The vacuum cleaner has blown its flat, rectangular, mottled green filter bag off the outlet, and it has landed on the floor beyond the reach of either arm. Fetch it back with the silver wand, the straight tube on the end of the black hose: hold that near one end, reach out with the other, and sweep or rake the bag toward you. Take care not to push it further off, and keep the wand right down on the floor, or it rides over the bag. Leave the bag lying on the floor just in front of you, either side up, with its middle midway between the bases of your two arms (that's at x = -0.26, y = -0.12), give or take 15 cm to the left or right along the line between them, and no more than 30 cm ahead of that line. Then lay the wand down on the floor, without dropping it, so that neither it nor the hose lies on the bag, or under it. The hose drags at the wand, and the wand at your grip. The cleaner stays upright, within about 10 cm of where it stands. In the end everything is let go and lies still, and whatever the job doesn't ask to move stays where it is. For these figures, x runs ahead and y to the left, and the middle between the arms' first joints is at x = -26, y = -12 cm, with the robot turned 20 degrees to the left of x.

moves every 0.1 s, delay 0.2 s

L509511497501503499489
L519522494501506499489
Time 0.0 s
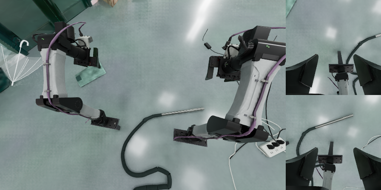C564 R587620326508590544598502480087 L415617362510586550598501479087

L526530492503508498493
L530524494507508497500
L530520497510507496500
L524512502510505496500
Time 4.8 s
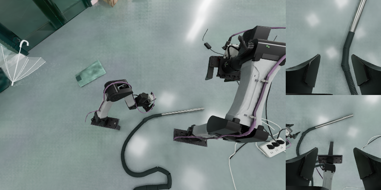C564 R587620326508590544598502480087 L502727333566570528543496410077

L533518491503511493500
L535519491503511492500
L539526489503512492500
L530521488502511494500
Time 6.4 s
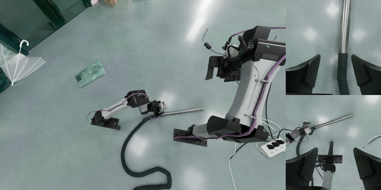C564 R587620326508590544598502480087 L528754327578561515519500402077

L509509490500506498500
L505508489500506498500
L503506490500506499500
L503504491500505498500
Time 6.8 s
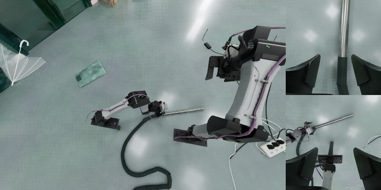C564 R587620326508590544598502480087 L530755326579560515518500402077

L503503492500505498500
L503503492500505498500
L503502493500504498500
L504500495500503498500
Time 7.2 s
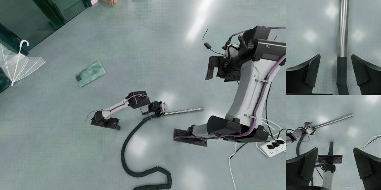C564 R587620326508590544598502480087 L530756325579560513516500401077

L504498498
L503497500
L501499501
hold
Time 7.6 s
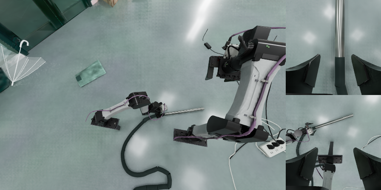C564 R587620326508590544598502480087 L530757324580559510513500401077

hold
hold
L510506500
L520512498
L527519496
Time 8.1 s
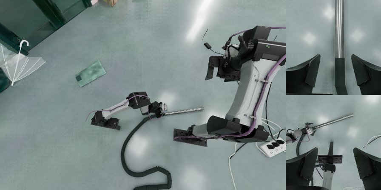C564 R587620326508590544598502480087 L531756324581558510513500401077

L522525494498499504500
L508525495498498507500
L500527498497497508500
L497526500497496508500
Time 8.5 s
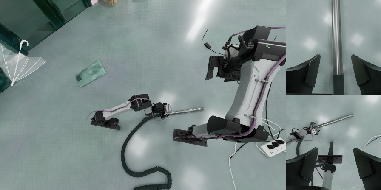C564 R587620326508590544598502480087 L544759323585553508509502400077

L499525501498496507500
L498523500498496507500
L497519499498496507500
L495518500498496507500
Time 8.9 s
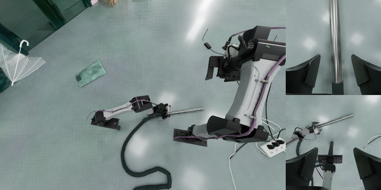C564 R587620326508590544598502480087 L546764322584554507508501400077

L494518501498495506500
L493519501498495506500
L493520501498495506500
L493518501498495506500
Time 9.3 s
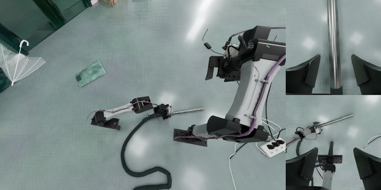C564 R587620326508590544598502480087 L548766322584554507508501400077

L493514502499496506500
L492511502499496506500
L492509503499495506500
L492509503499495505500
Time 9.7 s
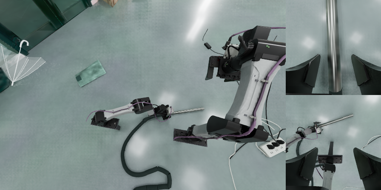C564 R587620326508590544598502480087 L548769321583555507508500400077

L493508503499496505500
L493508502499496505500
L494507502499496504500
L495505502499497503500
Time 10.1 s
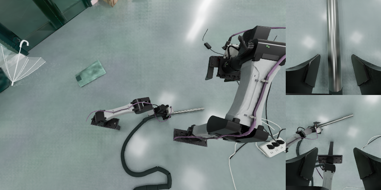C564 R587620326508590544598502480087 L547769322582557508509500400077

L498503501
hold
hold
hold
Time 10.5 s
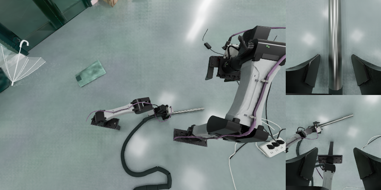C564 R587620326508590544598502480087 L546771322580559510512500401077

hold
hold
L498500500500500500460
L497500502500500500460
L497500501500500500460
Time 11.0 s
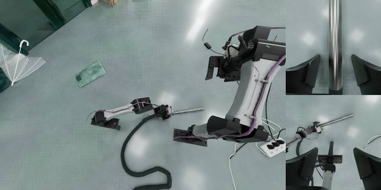C564 R587620326508590544598502480087 L546771322580559510512500401061

L497500501500500500462
L497500501500500500467
L497500501500500500467
L497500501500500500467
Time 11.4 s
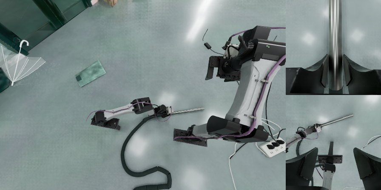C564 R587620326508590544598502480087 L546771322580559510512500401034

L497500501
L496490503
L496481504500499500490
L493469511501497499490
L494457521501495498490
L499452530502494495490
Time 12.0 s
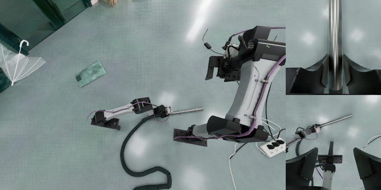C564 R587620326508590544598502480087 L543771321579560510512500401034

L510449537504493491490
L519448538505494487490
L525447534506495486490
L529446529506497485490
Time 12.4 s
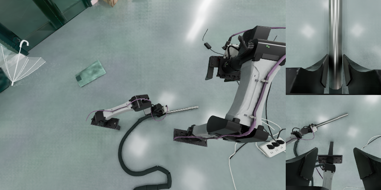C564 R587620326508590544598502480087 L531770325574567512518499402034

L533445528506497484490
L534445528507497484490
L535444529507497484490
L537445527507498483490
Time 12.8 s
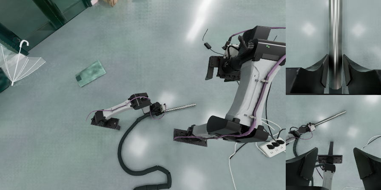C564 R587620326508590544598502480087 L528769327573567514520499402034

L539445525507498483490
L539445526507498483490
L539445525507499483490
L540445524507499483490
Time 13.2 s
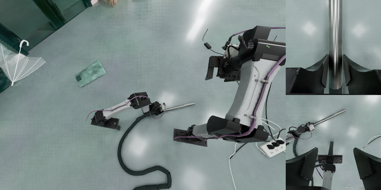C564 R587620326508590544598502480087 L527768329572568516522499402034

L541446524507499483490
L541446523507499483490
L541446523507499483490
L541446523507499483490
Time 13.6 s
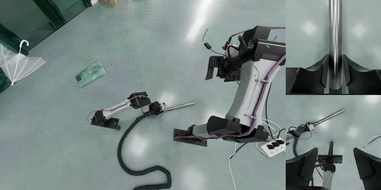C564 R587620326508590544598502480087 L527768329572568516522499403034

L538447524507499483490
L531454521506499485490
L522467514505499489490
L512482506503500494490
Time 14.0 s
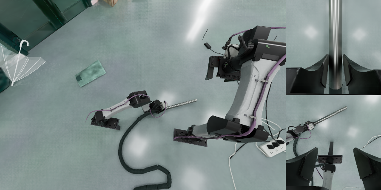C564 R587620326508590544598502480087 L534759334578560520524501403034

L507490502502501497490
L506491501502501497490
L506491501502501497490
L506491501501500497490
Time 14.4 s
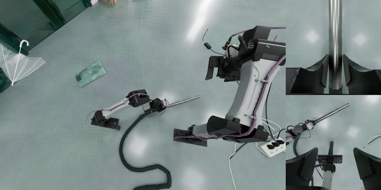C564 R587620326508590544598502480087 L535757336579557521525501403034

L507491502501500497490
L507492502501500497490
L506492502
L505494501
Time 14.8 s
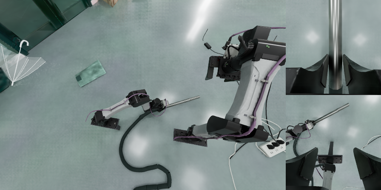C564 R587620326508590544598502480087 L535756336580556521525501403034

L503497500
hold
hold
L499502499
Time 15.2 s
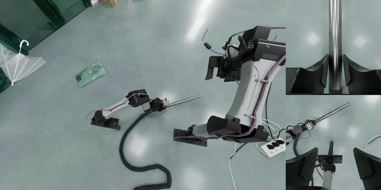C564 R587620326508590544598502480087 L537754336581554521525501403034

L500502499
L499502499
L499502499
L500502499
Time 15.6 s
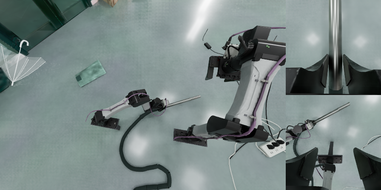C564 R587620326508590544598502480087 L537754336581554521525501403034

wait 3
L492495510501498500490
L484489521501495499490
L475486531502492499490
L470484540502490498490
L471483543503489497490
L480486532503492497490
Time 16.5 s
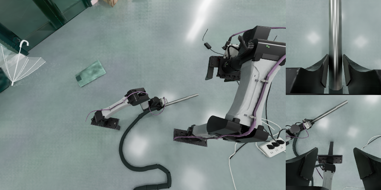C564 R587620326508590544598502480087 L530752342579555526530501405034

L480487529504492497490
L478488528504492498490
L471489533504491498490
L476490530503492499490
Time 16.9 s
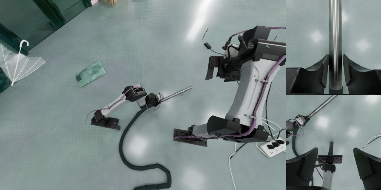C564 R587620326508590544598502480087 L524750351578553533538502408034

L474490531504492499490
L473489529504492499490
L468488531505491499490
L474490527504492499490
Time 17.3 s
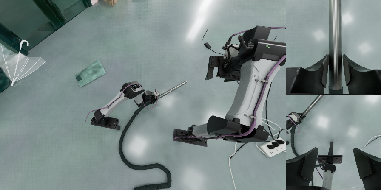C564 R587620326508590544598502480087 L516749359574553541547503412034

L472490527504492499490
L471489527504491500490
L465488529505490500490
L472489525505492500490
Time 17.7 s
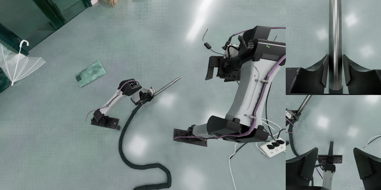C564 R587620326508590544598502480087 L506747367570552549555504417034

L470490525505492500490
L468490525504491500490
L462489527504490500490
L469490523504492500490
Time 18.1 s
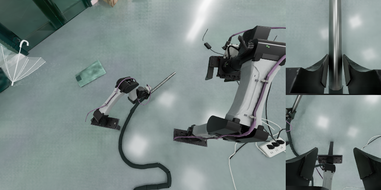C564 R587620326508590544598502480087 L498746374565551555562505422034

L468490522505492500490
L467490522505492501490
L462489523505491501490
L468490520504492501490
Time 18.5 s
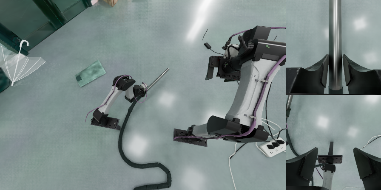C564 R587620326508590544598502480087 L488745381560550562570506429034

L467489520504491501490
L465489519504491501490
L459489521505490501490
L466491518504492501490
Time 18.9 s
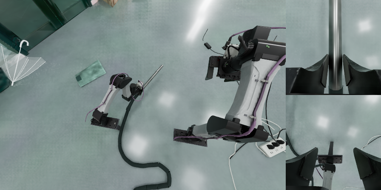C564 R587620326508590544598502480087 L477743387553550569577507436034

L465491517504492501490
L464490516504492502490
L459489518504491502490
L466490516504492502490
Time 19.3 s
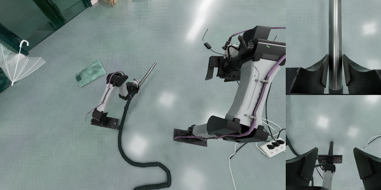C564 R587620326508590544598502480087 L467742392546549574582509444034

L464490515504492502490
L463490514504492502490
L457490515504491502490
L464491513504492502490
